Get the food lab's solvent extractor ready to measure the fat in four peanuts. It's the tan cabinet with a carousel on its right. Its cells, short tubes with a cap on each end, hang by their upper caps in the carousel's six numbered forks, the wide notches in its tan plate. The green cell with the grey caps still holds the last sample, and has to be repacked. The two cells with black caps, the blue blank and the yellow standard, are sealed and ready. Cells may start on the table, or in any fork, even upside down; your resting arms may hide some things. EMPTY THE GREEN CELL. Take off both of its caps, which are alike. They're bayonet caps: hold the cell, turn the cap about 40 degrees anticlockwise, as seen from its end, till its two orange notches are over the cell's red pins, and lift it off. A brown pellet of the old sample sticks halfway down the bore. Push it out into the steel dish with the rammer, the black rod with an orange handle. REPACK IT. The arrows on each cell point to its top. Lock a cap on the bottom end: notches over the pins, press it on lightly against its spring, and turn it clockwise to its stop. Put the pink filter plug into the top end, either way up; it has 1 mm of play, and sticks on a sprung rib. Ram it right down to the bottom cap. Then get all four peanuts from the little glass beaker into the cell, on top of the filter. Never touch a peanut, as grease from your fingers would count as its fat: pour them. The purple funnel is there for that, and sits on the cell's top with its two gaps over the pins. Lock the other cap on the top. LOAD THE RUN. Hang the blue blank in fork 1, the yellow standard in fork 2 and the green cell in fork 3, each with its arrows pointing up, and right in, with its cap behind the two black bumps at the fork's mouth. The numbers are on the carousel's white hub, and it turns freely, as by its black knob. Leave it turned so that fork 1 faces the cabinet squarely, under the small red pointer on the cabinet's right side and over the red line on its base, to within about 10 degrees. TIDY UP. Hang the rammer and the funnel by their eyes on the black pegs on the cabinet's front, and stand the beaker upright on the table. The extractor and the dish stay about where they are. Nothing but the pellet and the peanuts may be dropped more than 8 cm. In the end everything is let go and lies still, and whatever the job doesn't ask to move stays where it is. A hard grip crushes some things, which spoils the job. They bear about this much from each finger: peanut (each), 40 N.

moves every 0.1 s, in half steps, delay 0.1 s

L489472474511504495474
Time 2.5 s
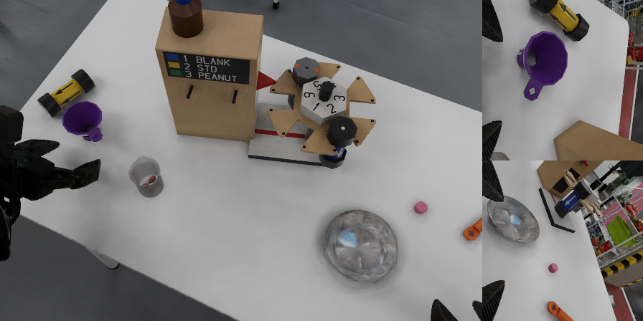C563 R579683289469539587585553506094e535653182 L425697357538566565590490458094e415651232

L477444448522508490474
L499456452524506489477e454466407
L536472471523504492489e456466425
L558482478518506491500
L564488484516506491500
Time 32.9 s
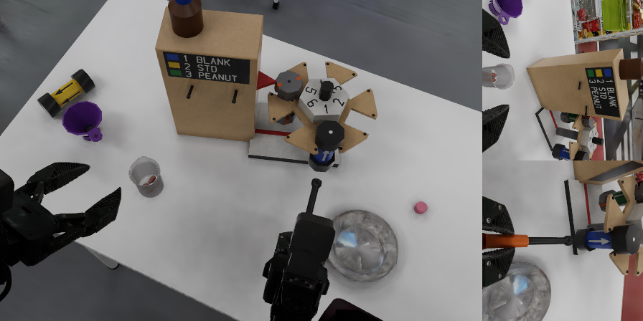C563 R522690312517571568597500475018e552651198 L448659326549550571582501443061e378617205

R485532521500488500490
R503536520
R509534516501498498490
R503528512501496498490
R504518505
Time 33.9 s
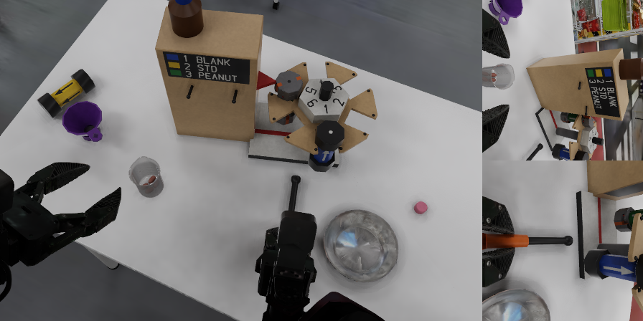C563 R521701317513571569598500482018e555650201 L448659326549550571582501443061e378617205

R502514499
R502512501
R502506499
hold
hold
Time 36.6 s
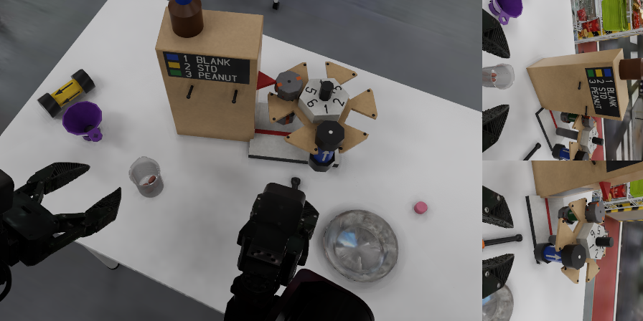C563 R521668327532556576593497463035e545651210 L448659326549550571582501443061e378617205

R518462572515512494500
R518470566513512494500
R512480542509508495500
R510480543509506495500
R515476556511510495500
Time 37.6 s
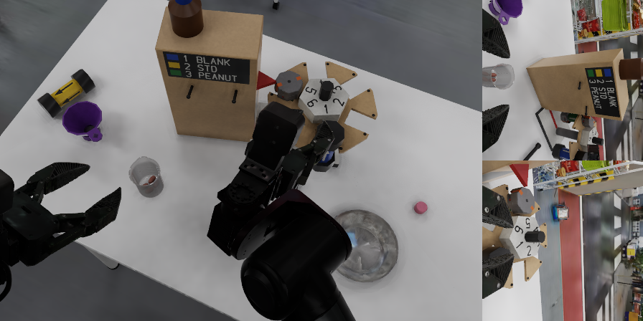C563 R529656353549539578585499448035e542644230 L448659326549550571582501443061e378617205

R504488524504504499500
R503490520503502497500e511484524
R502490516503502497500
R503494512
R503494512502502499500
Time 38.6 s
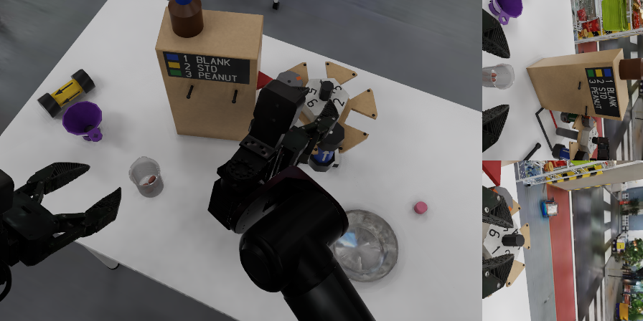C563 R531653359552535578583500445035e544640238 L448659326549550571582501443061e378617205

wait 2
R508514514500502500500
R515526525
R518528526499502498500
R513516517
R509510516
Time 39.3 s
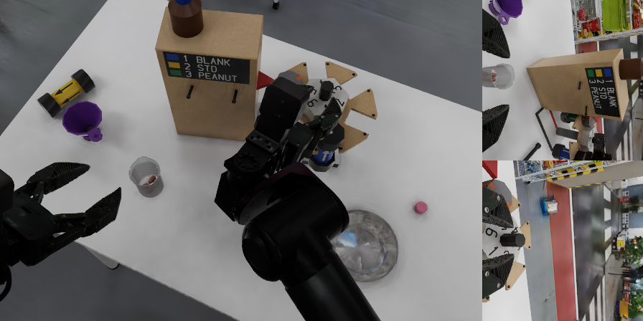C563 R534657364553534578583500444035e544638240 L448659326549550571582501443061e378617205

R509508516e511484518
R509506516e511482518
R511504511
R509506510
R509506510
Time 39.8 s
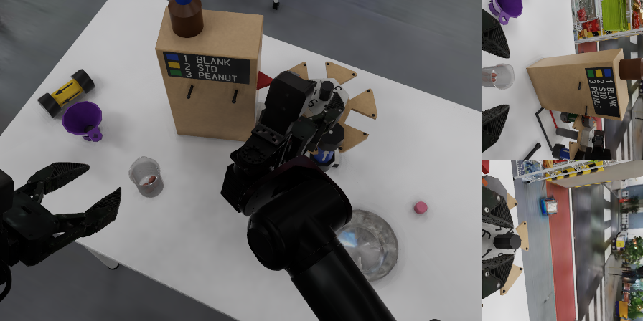C563 R536659367553534578583500444035e546635243 L448659326549550571582501443061e378617205

R507504511
R507502511e511484516
R504500505500502500473e512486513
R505498503501502498474
R500500500500500500480
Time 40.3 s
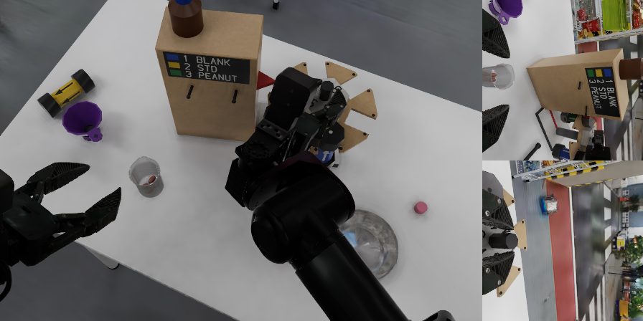C563 R537660369554534577582500443021e548634244 L448659326549550571582501443061e378617205

R500500500500500500489
R500500500500500500489
R500500500500500500489
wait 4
R498500501500484500490
R496500501500470500490
R496500501500462500490
R496500501500462500490
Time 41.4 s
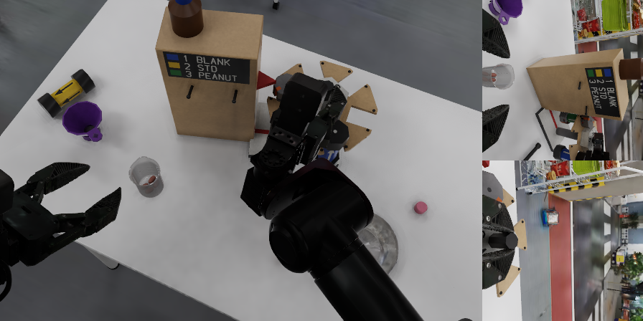C563 R536660369539534585591500458021e556633241 L448659326549550571582501443061e378617205

R496500501499460498490
R496500501499460498490
R496500499500462500490
R496500499500462500490
R495500497499462498490
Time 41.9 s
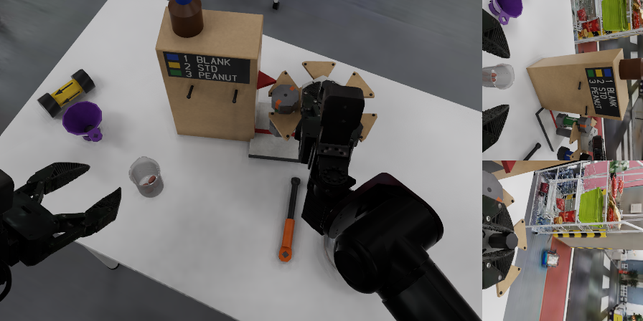C563 R535660370507534594600500493021e572629234 L448659326549550571582501443061e378617205

R495500497499462498490
R495500497499462498490
R498500499500460500490
R498500499500460500490
R498500499500462500490
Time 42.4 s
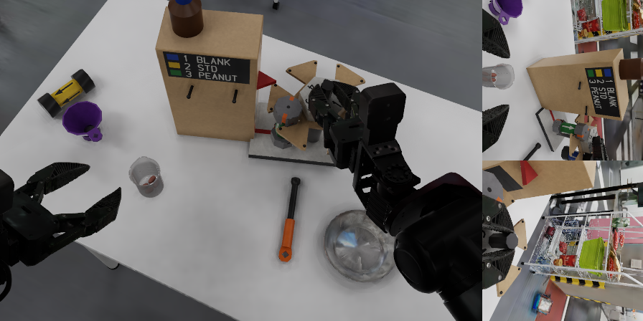C563 R534660369476534591597500525021e581622231 L448659326549550571582501443061e378617205

R497502497499464498490
R497500497499464498490
R498500499500462500490
R498500501500464500490
R499502502499482498490
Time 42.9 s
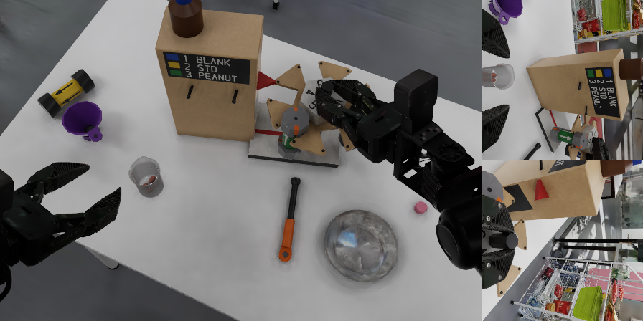C563 R533660368444534575580500560021e583617235 L448659326549550571582501443061e378617205

R501502502e493506504
Re496508499
hold
R501500502500500500519
R501500502500500500519
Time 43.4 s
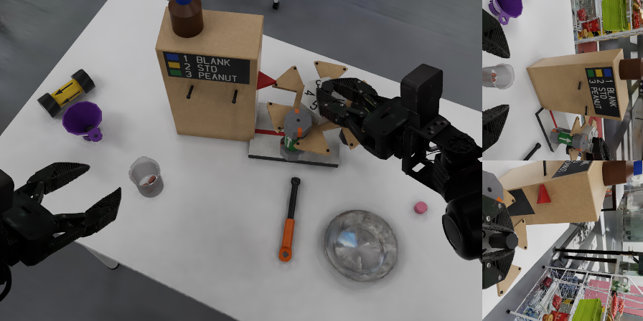C563 R533660369443535575579500561023e582617236 L448659326549550571582501443061e378617205

R500500500500500500516
R500500500500500500507
hold
hold
hold
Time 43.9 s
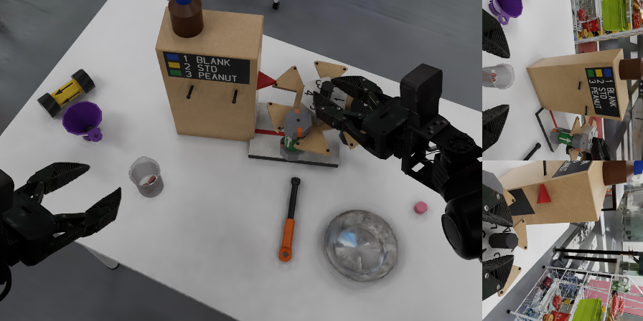C563 R533660369443535575579500561038e584617234 L448659326549550571582501443061e378617205

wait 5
R518478474
R538458448
R526474435504510501512
R494500431509518504512
R471518431507514504509
R470522438507516504500
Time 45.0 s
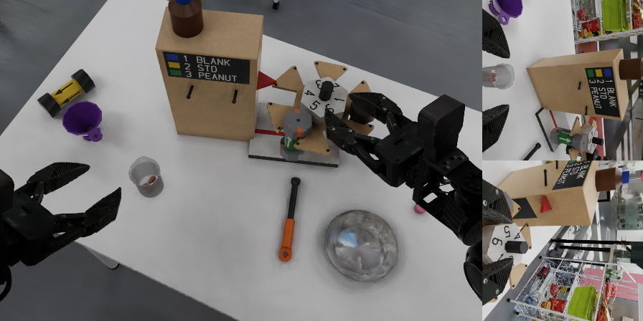C563 R536656354451530581585498552049e590618220 L448659326549550571582501443061e378617205

R467522441509518504500e494542433
R462530436507516504500e487544437
R465528439510520506500
R466528437510520506500
R462534436508518506500
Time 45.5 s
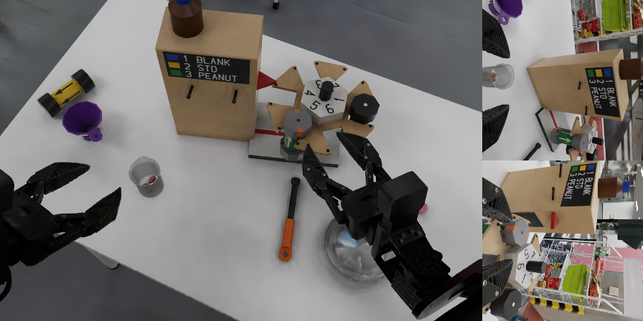C563 R529661341466520592594496535049e588627206 L448659326549550571582501443061e378617205

R466546451510520506500
R467560463512524505500
R474556474505518505500
R482552503505516505500
R495544528511520503500e425554514
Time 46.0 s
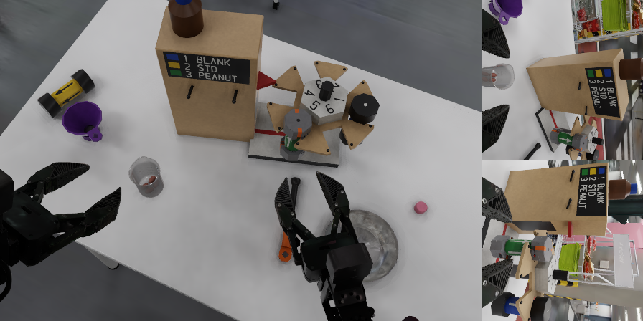C563 R524672334484510598599497517049e578638201 L448659326549550571582501443061e378617205

R491548527509518504500e419550516
R499528513503512503500
R503510518502508501500
R504500528504508501500
R502500529505508503500
